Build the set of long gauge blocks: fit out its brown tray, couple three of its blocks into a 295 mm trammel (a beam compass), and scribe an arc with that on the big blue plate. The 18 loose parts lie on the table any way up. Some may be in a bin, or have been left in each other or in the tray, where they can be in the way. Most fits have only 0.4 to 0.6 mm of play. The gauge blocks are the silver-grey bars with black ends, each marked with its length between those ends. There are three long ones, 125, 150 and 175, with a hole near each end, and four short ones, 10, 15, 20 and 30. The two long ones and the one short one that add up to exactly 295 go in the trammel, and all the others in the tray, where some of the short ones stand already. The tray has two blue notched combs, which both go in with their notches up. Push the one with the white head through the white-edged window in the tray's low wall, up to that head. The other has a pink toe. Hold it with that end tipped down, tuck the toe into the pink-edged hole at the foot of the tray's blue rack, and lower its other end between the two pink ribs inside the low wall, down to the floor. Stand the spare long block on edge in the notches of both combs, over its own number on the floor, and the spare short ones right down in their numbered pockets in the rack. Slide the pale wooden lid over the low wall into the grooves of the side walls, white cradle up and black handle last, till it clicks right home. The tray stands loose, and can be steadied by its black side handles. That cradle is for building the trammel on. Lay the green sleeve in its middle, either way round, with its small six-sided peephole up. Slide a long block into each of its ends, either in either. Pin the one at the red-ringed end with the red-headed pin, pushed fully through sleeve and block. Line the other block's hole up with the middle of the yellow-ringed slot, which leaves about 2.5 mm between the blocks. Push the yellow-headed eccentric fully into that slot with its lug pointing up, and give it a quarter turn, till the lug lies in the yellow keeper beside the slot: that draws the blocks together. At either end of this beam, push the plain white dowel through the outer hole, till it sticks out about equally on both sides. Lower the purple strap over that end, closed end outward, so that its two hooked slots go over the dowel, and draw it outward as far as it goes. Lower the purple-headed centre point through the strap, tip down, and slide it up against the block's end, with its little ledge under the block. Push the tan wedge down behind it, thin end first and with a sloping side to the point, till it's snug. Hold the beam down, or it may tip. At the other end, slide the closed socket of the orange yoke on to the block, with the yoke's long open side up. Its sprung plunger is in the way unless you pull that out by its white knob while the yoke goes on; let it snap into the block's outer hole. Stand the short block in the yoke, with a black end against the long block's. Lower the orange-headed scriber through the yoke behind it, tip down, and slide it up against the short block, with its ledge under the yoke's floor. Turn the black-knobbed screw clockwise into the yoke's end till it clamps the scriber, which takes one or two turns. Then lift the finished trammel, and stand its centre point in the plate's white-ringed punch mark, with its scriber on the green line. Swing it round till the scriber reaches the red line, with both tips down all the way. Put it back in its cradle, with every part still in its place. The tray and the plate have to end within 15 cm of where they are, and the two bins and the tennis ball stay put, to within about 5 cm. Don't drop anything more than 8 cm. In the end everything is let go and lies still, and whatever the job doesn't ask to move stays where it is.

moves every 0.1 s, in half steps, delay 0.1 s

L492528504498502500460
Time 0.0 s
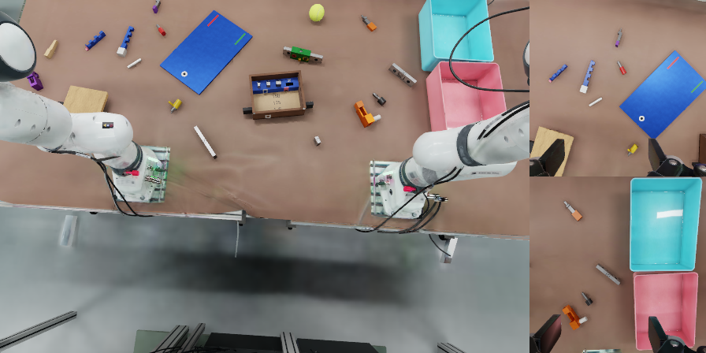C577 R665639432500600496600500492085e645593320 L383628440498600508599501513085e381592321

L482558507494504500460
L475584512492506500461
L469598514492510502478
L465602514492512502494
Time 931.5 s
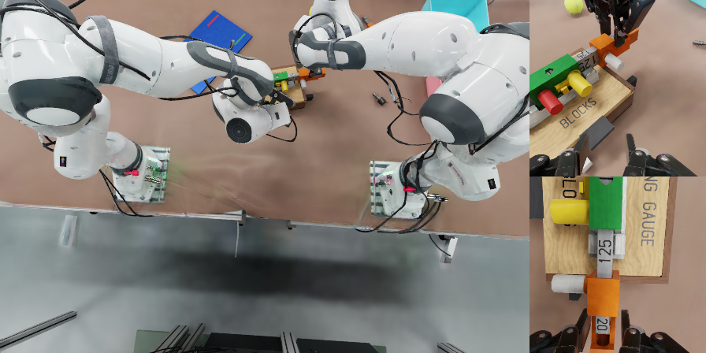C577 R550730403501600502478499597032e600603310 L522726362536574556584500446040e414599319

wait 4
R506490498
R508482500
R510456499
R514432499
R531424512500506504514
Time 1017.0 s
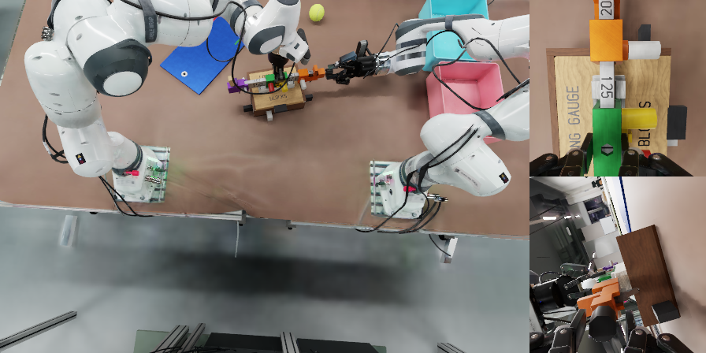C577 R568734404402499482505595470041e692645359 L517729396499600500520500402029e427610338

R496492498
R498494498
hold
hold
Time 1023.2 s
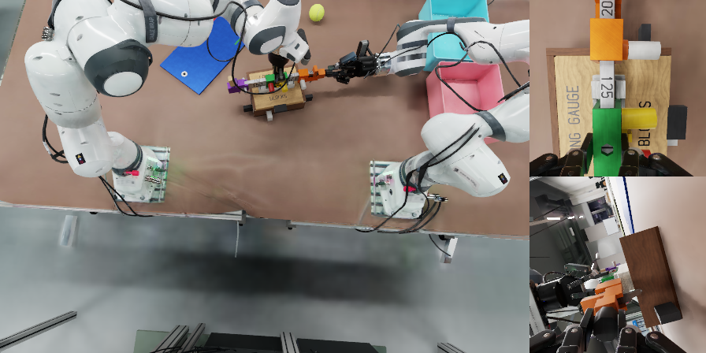C577 R568733405401497483503595470029e694647358 L517729396498600500520500402029e427610338

R494494498502496496509
R503488512
R513486517
R515488519
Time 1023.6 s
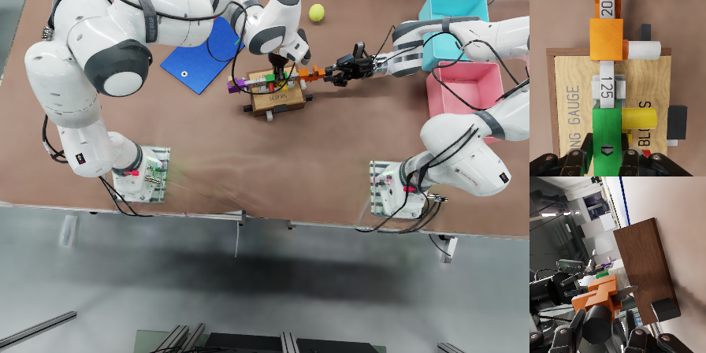C577 R566734402402499480505595469042e692646360 L517729396498600500520500402029e427610338

R513490515
R507494510
R500498506
hold
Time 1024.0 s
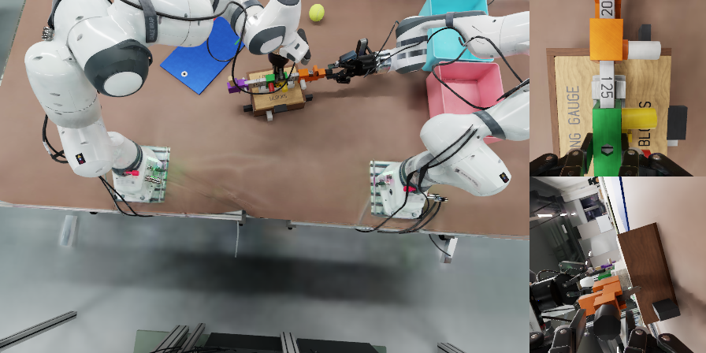C577 R568733404402501480507595471042e691642359 L517729396498600500520500402029e427610338

R500500504
R502500504
R500500504543502513500
R500498504588502523500
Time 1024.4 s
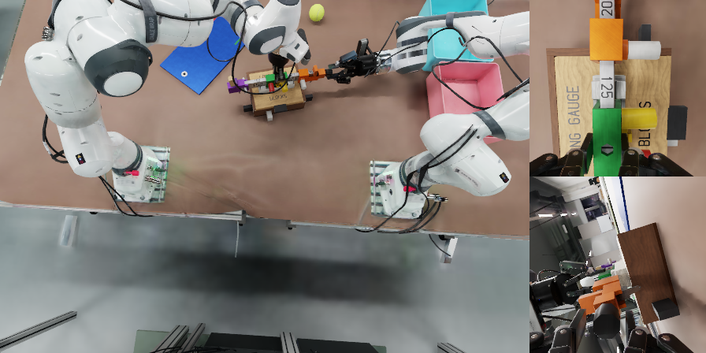C577 R568733404402501481506596473042e691642359 L517729396498600500520500402029e427610338

R500498504622502529500
R498498502638502530500
R498498502644502531500
R496494500646502533500
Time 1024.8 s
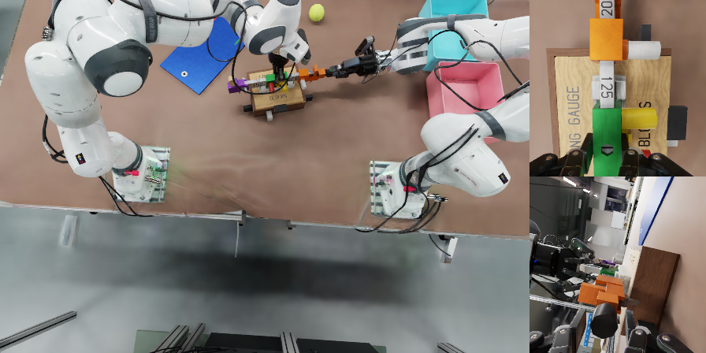C577 R569733405402501480495595531042e694646358 L517729396498600500520500402029e427610338

R494492500648502535500
R492490500648502535500
R492488502648504535500
R490486505648504535500
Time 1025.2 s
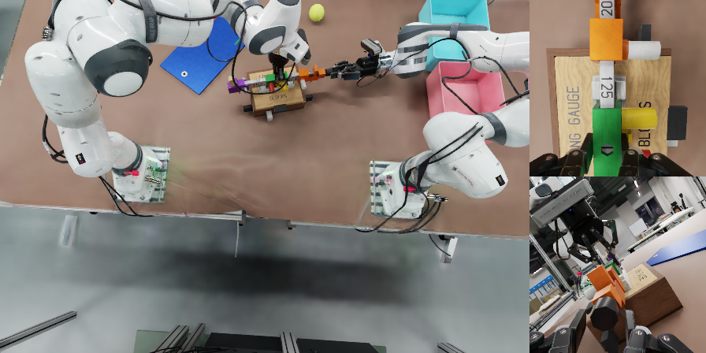C577 R569734404402500479482546587042e702656354 L517729396498600500520500402029e427610338

R492484506650506535500
R492480508650506535500
R493478510606508526500
R491476513563508518500
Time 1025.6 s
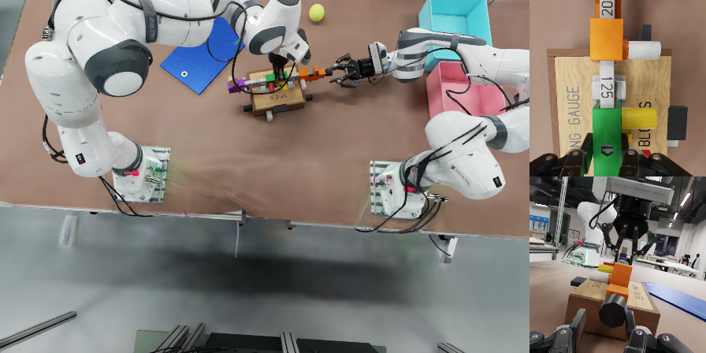C577 R569735404402500478479473594042e707668349 L517729396498600500520500402029e427610338

R490478509531506508500
R492482508516504503500
R492484506510504499500
R494486506508504500500
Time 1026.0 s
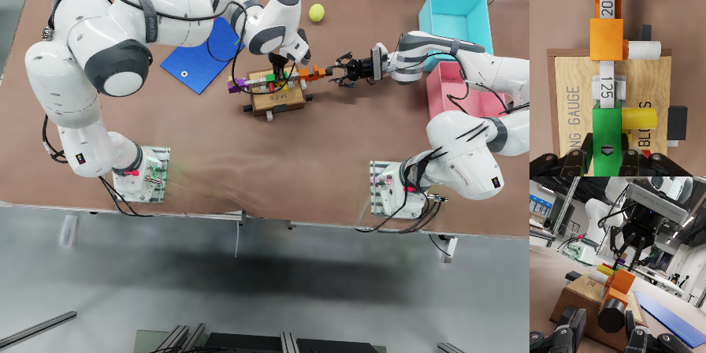C577 R569733404402498479482456588042e709674347 L517729396498600500520500402029e427610338

R496486504506504500500
R498490502
R500494500
hold
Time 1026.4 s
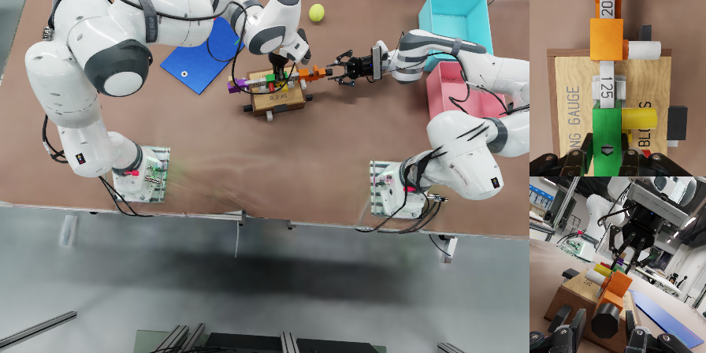C577 R568732405402499481483452586042e710675346 L517729396499600500520500402029e427610338

hold
hold
hold
R500504500
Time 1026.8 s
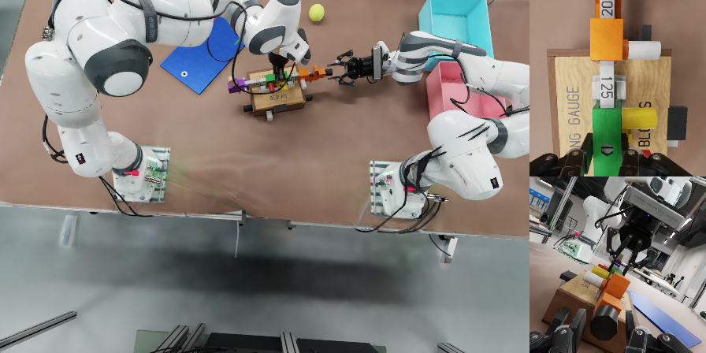C577 R568731405402498482485453587042e711676344 L517729396499600500520500402029e427610338

R500504500
R500504500
R500504500
R500504500
R500504500
R500504500500498498460
R500504500500498498460
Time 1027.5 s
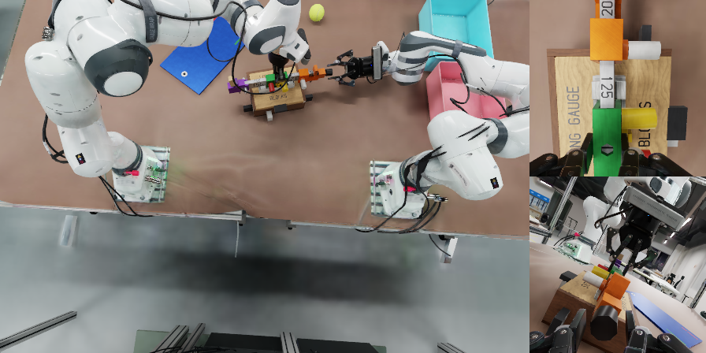C577 R568731405402498482485454587041e711676344 L517729396499600500520500402029e427610338

R500504500500498498460
R500504500500498498474
R500504500500498498475
R500504500500498498475
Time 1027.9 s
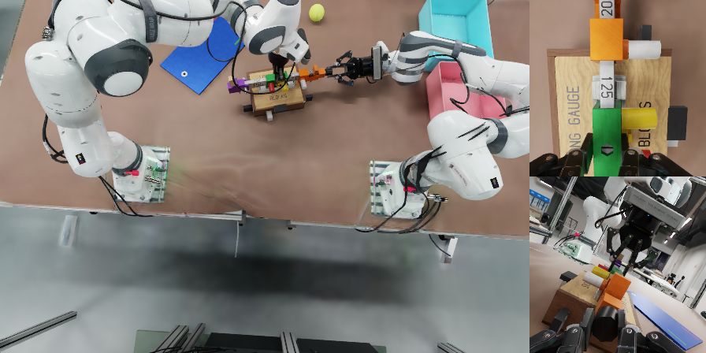C577 R568731405402498481484454587026e711676345 L517729396499600500520500402029e427610338

hold
hold
hold
hold
hold
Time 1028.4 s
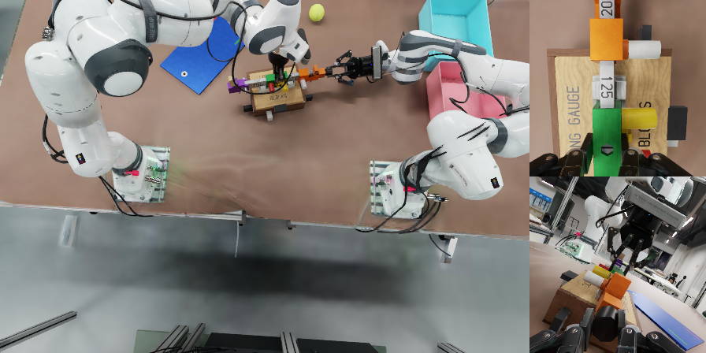C577 R568731405402499481483454587026e711676345 L517729396499600500520500402029e427610338

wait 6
R498502498
R496502498
R496502498455500493490
R496502498411500483490e485456521
R496502498378500475490
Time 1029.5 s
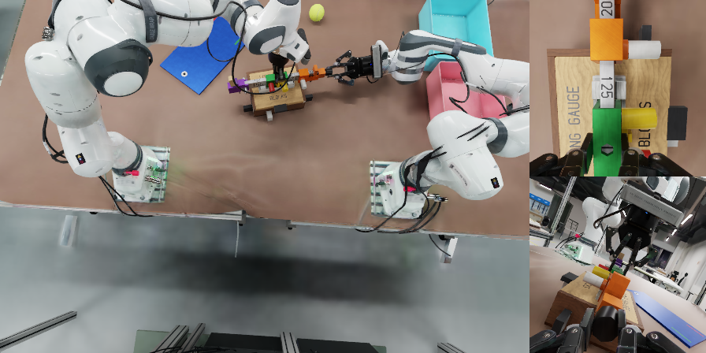C577 R568731405402498481483464592026e710674346 L517729396499600500520500402029e427610338

R496500498364498472490
R496500496403496478490
R496498496441496485490
R496498496472498494490 L500504498
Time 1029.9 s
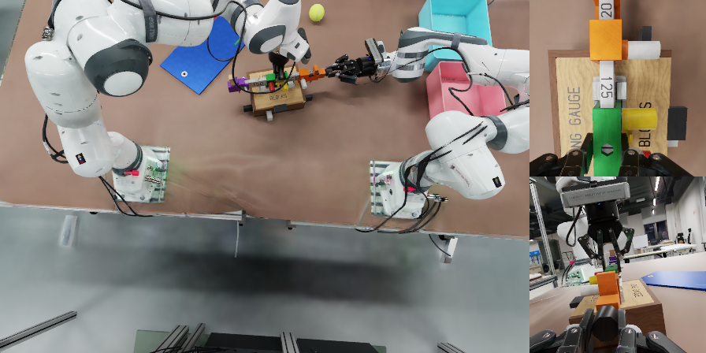C577 R568732405402499481482520596026e707667349 L518729396499600500520500402029e427610338

R496496496484500499490 L500504498
R496496496490502503490 L500504498
R496496496492502502490 L500504498
R496496496494502502490 L500504498
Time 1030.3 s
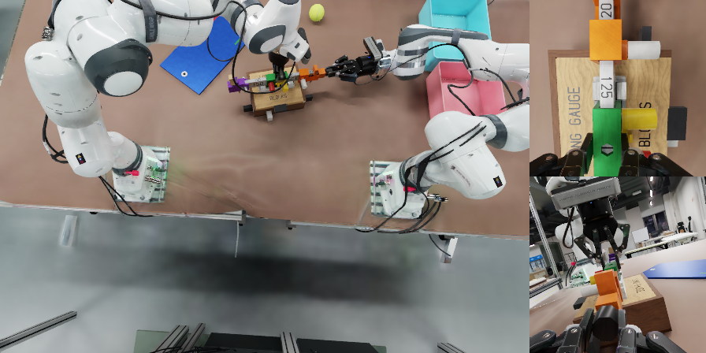C577 R568732405402500481481528594026e706663351 L518729396499600500520500402029e427610338

R496496496 L500504498
R496496496 L500504498
R496496496 L500504498
R496496496 L500504498
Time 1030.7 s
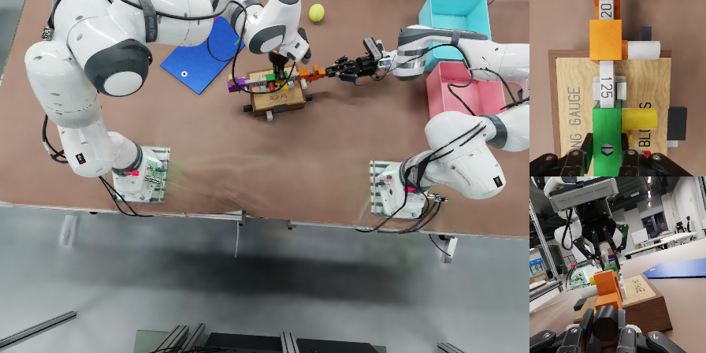C577 R568733405402500481482530594026e706663351 L518729397499600500520500402029e427610338

R496496498 L500504498
R496496498 L500504498
R496496498458500495490 L500504498
R496496496413500485490 L500504498
R496496496423498487490 L500504498
R496498496453496489490 L500504498
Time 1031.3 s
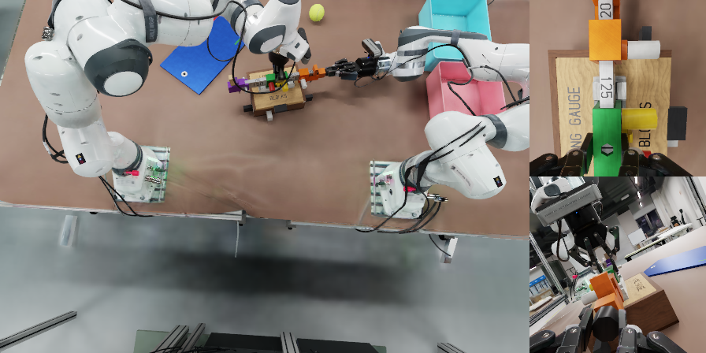C577 R568732406401497483484551584027e705662351 L518729397499600500520500402029e427610338

R498498496481494491473 L500504498
R498498496492494494473 L500504498
R498498496496494496473
R498498496
